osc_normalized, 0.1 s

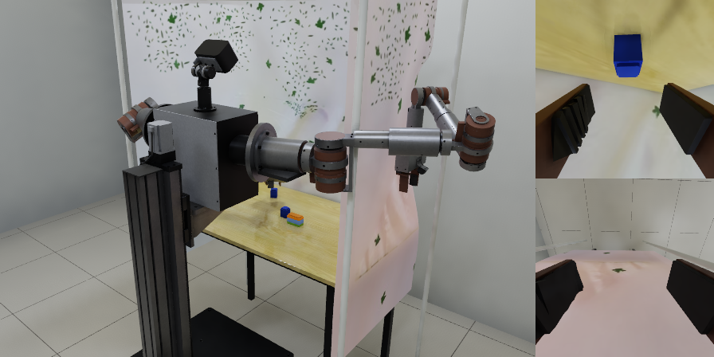R 348 -520 333, -2 -2 -100, -100 -2 2, 72. L 593 242 88, 64 37 -67, -50 87 0, 56. Camera -1036 -1082 874, 72 60 -34, 64 -77 0

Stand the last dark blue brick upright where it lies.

done
